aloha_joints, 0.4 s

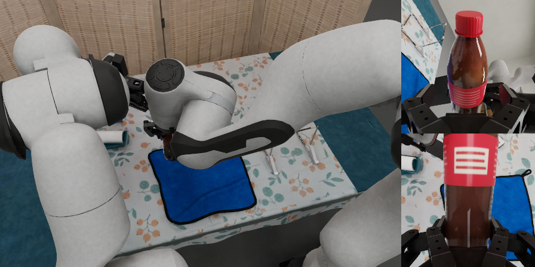R joints 19 -10 24 -142 -20 143 22, 394 69 229, 33 -6 -94, -15 -99 1, 53. L joints 2 32 5 -99 -57 66 24, 489 85 261, -54 -83 -15, -30 3 95, 85. Camera -182 154 954, 60 -17 -78, -27 -96 0
[0.037, 0.558, 0.093, -1.736, -0.991, 1.153, 0.410, 1.00, 0.329, -0.170, 0.427, -2.474, -0.350, 2.503, 0.379, 0.62]

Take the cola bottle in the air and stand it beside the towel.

[-0.001, 0.506, 0.074, -1.838, -1.017, 1.218, 0.429, 1.00, 0.329, -0.170, 0.427, -2.474, -0.350, 2.506, 0.379, 0.16]
